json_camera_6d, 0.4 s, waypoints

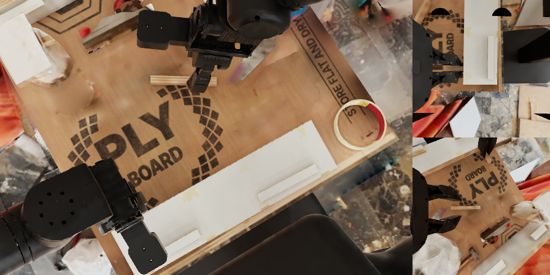R -21 -127 952, -21 16 96, 3 -98 17, 48. L -146 130 967, -3 12 99, -87 48 -8, 15. Camera 1006, 0 -17 -99
{"right": {"position": [-0.021, -0.127, 0.952], "rotation": [-0.977, -0.068, -0.202, 0.033, -0.984, 0.174], "gripper": 0.048}, "left": {"position": [-0.146, 0.130, 0.967], "rotation": [0.488, 0.868, -0.094, -0.872, 0.482, -0.084], "gripper": 0.015}}

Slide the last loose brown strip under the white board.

{"right": {"position": [-0.024, -0.115, 1.022], "rotation": [-0.999, -0.034, -0.033, 0.028, -0.985, 0.171], "gripper": 0.042}, "left": {"position": [-0.146, 0.130, 0.967], "rotation": [0.489, 0.867, -0.095, -0.872, 0.482, -0.083], "gripper": 0.000}}
